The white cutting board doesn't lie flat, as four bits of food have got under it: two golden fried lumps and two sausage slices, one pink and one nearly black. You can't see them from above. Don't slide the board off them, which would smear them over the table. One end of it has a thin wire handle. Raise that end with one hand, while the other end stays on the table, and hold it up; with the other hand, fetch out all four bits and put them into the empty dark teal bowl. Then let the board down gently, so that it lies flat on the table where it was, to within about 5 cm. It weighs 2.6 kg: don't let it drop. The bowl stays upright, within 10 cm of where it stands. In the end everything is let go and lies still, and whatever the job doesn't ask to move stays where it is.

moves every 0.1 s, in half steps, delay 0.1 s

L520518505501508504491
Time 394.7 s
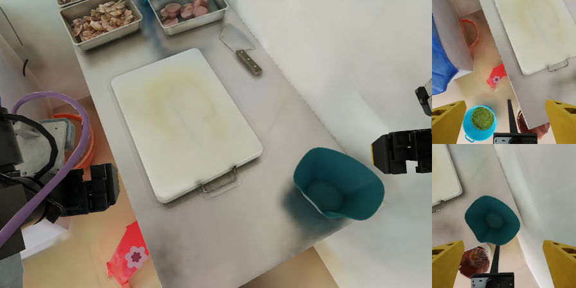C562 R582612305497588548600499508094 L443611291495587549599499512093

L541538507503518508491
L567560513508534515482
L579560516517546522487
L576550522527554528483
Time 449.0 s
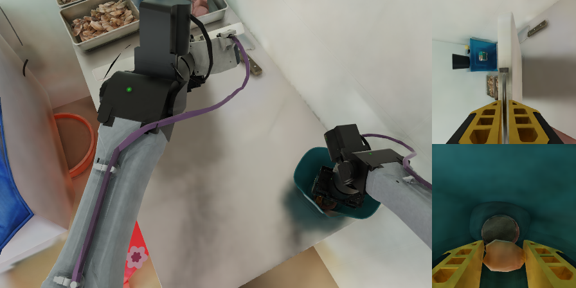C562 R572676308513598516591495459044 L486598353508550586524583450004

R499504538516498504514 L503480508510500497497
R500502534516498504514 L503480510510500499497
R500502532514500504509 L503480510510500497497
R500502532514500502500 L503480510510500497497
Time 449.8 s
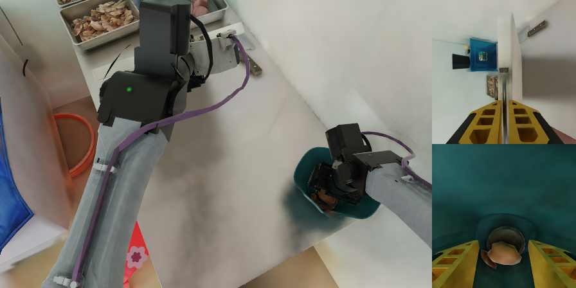C562 R572677312511597522591499459057 L486598353508550586524583450004

R499498506 L501480510510500499497
L503480508510500497497
L501480510510500497497
L503480510510500497497
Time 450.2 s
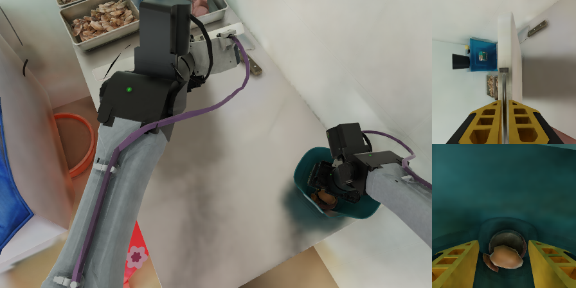C562 R572677313511596524591500459057 L486598353508550586524583450004

L503480510510500499497
L503480510510500497497
R499470496 L508490501506500497497
R497440494 L511498491505500495497
R497440496 L511498491
R495416493 L516512484501500494497
R492404481 L521522474497500494497
R491396475 L524530469495500491497
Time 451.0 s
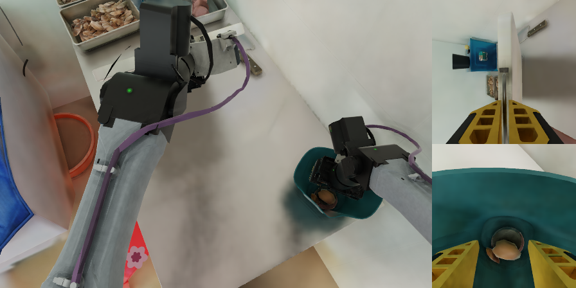C562 R572671314511597524591499459057 L486598352507549587524583450004

R488390468 L529542459489500489497
R483392460 L534554452485500488497
R482400453 L537558448484502486497
R484408452 L540572443480502483497
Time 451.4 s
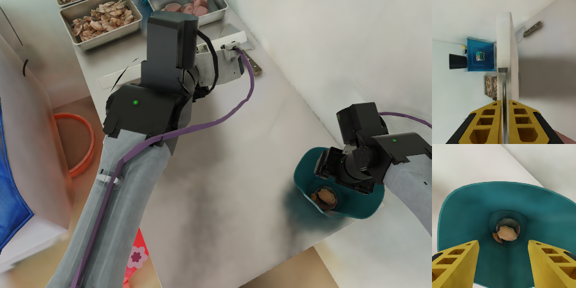C562 R570657312510596526592501460057 L488602349508551586524582449004

R486418448 L542582439476502483497
R492432453 L540578443478502483497
R497450463 L542586443474500483496
R502464472 L542594441474500481496
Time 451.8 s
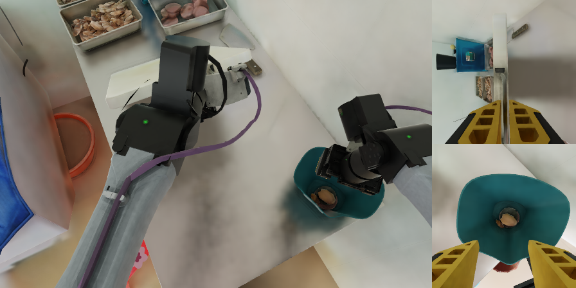C562 R568648308510597524592501460057 L491609342509557582526578443005

R503472480 L542594443472500480496
R502472484 L542604441470500480496
R502472488 L540610443468500480496
R502472488 L537610444468500480495
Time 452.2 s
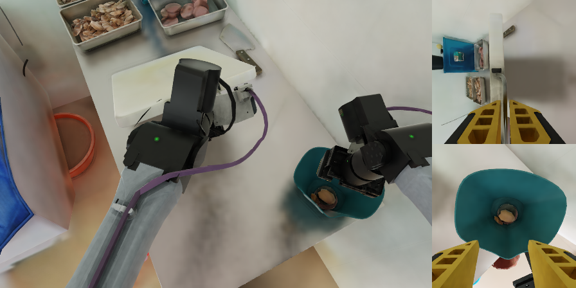C562 R568648307510597522592500460057 L495618336512562578529573438006

R501474490 L537618444467500478495
R505482495 L537626444465500477495
R506492497 L537624446465500477495
R506500499 L537632448463498477495
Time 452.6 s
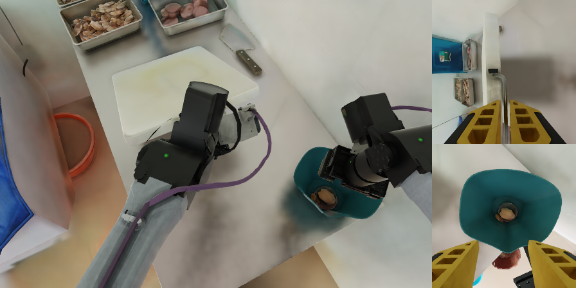C562 R567644305510597524591501459057 L498628331514567573531567432006

L535636450463498477495
L530632451462498479495
L526638451460498479494
L524644451460498481494
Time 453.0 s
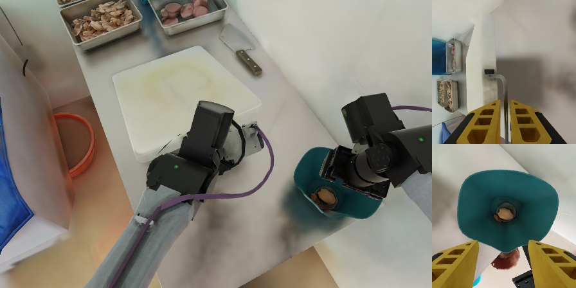C562 R568644305511596524591500459057 L501639326519572567533560427007

L522644452460496483494
L520654452456496482494
L520662454454494482494
L517650458456494484494
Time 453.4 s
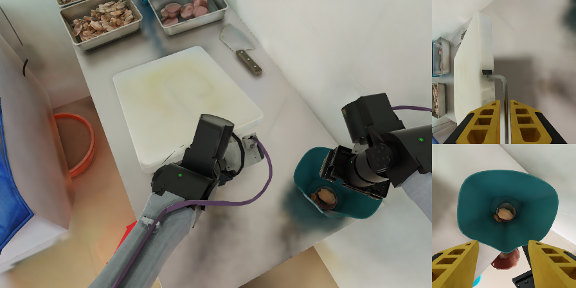C562 R568644305511596524591500459057 L503647323523574563535554424007

L515648458453494486494
L509656459453494486494
L505640460459494491494
L506658456455494490494
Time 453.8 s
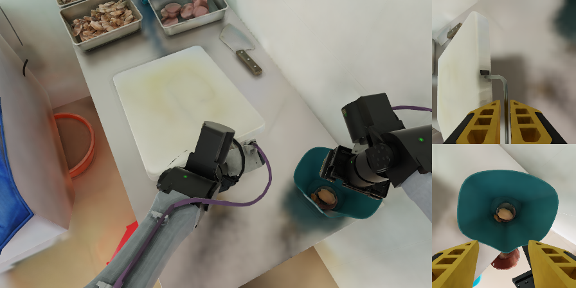C562 R568644305511596524591500459057 L506656322527577558537547420007

L501638458459494493494
L497630457460496495494
L494636455460496497494
L492642455460496497494
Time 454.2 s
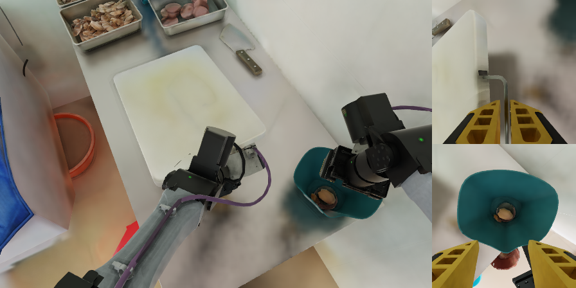C562 R568644305511596524591500459057 L508662322530579554539541418007

L490636454460496497494
L488634452460496499494
L484628452462496499494
L482628451462498499494
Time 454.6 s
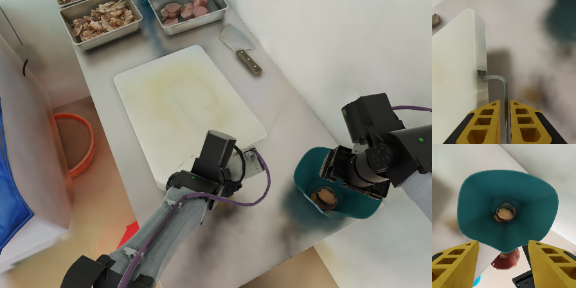C562 R568644305511596524591500459057 L509668322532580551541537416007

L480630451462498501494
L478626451462498501494
L476618451463498503494
L474616448463498503494
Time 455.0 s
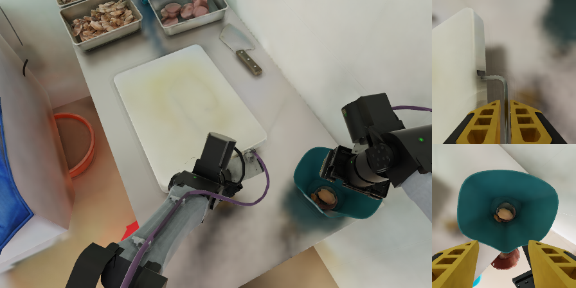C562 R568644305511596524591500459057 L510672322534581548542533415007

L474616448463498503494
L474620448463498503494
L472616448465498506494
L470610448465498506494
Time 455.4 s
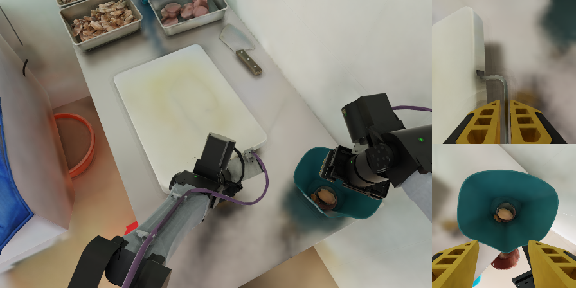C562 R568644305511596524591500459057 L511675322535581547542531415007

L471604446467498506494
L471602446467498506494
L471602446467498506494
L471602446467498506494
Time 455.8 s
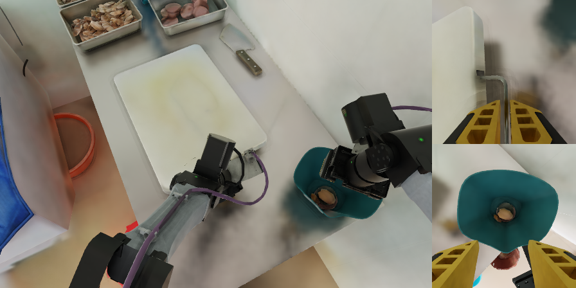C562 R568644305511596524591500459057 L511676322535581546542530415007

L470592448469498508494
L476572451471498508494
L483548456475498505494
L489530462479496503494
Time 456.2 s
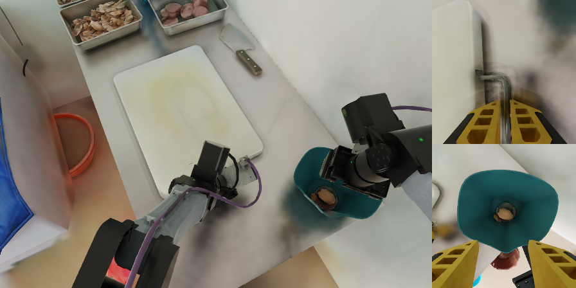C562 R568644305511596524591500459057 L508684320534584542541526413007

L490524465481496504494
L490524465481496504494
L492524467481496504494
L492522467482496502494
L492522467482496502494
L492522467483496504494
L492522467484496502494
L492522469484496502494
L492520471484496502494
L495520479484496502514
L497518490486496502500
L499518496487500504506
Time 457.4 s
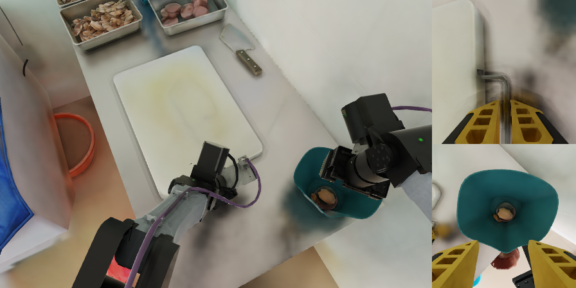C562 R568644305511596524591500459057 L508685320535584541545523414014

L498520504493508511500
L492506499497512512500
L485494494498514514500
L473462478500514514500
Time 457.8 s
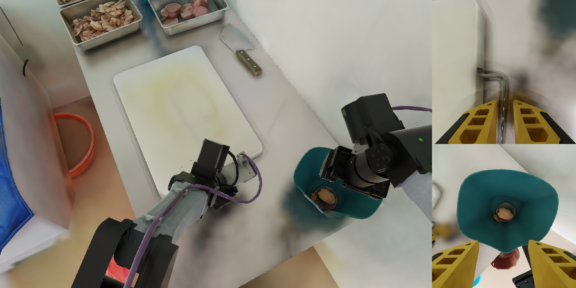C562 R568644305511596524591500459057 L508684319536586537549517414015

L464428465502514514500
L459394455504516513518
L460382451507518511518
L462402451504518515527
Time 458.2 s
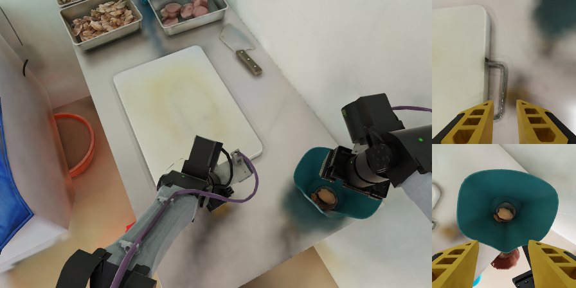C562 R568644305511596524591500459057 L504672314535586537551515415028

L467418456502520516518
L477454471502520516509
L484480484504520517500
L489498495504520517500
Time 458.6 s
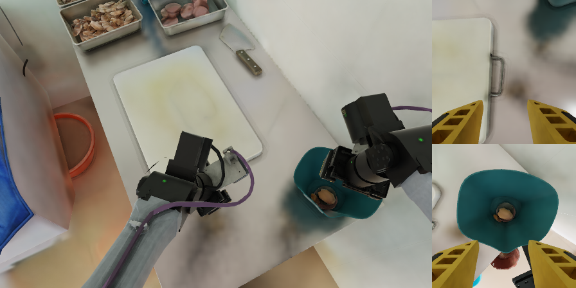C562 R568644305511596524591500459057 L500659308536586536552514416050

L492500501506520515500
L493496505510520515500
L495496509510520513500
L495494511510520513500
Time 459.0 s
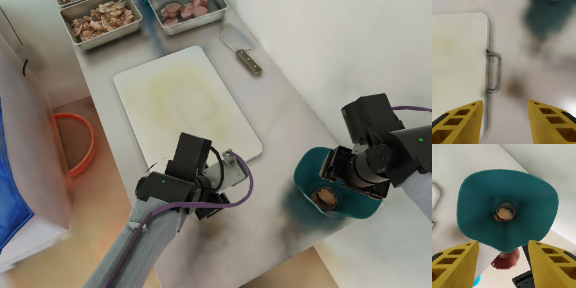C562 R568644305511596524591499459057 L500660306535587534550513415050

L495496509511516511500
L493502507509514511500
L494508503505510511500
L494508503503506508500
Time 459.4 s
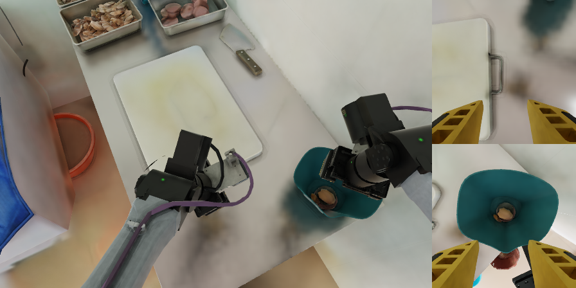C562 R568644305511596524591499459057 L500658307535587535545518412050

L496506501
L498506502
L500506500
L500506500
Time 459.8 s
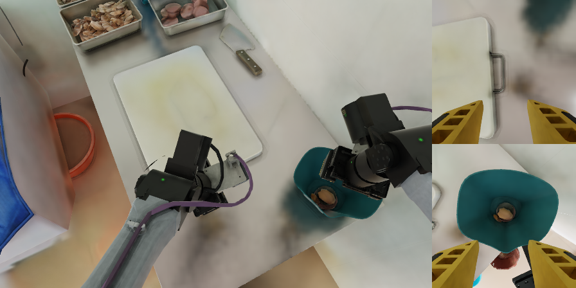C562 R568644305511596524591499459057 L499658308533587536542521412050

L500506500
L500504500
L502504500
hold
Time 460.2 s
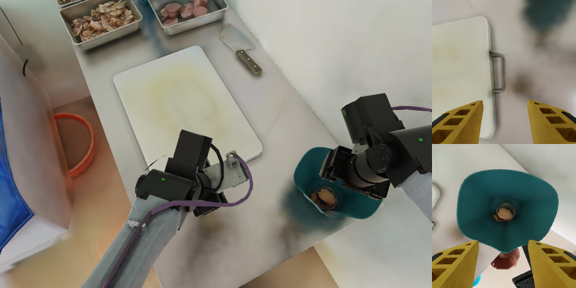C562 R568644305511596524591499459057 L499659308533588536542520412050

hold
hold
hold
hold
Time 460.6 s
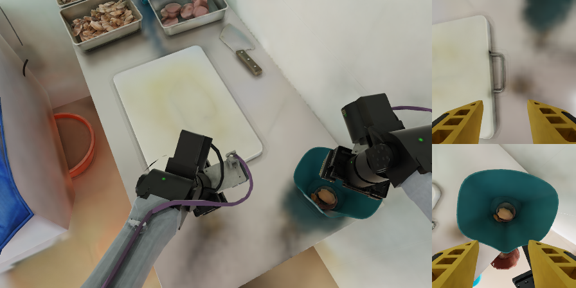C562 R568644305511596524591499459057 L499659308533588535542520411050

hold
hold
hold
hold
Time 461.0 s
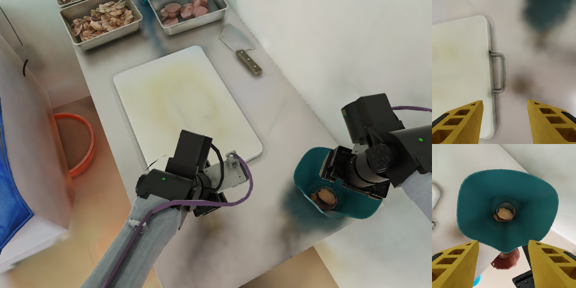C562 R568644305511596524591499459057 L499659308533588535542520411050

hold
hold
hold
hold
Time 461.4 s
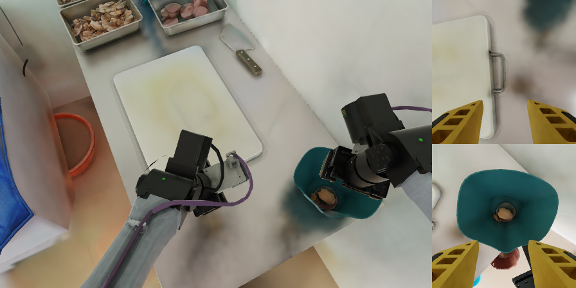C562 R568644305511596524591499459057 L499659308533588535542520412050

done
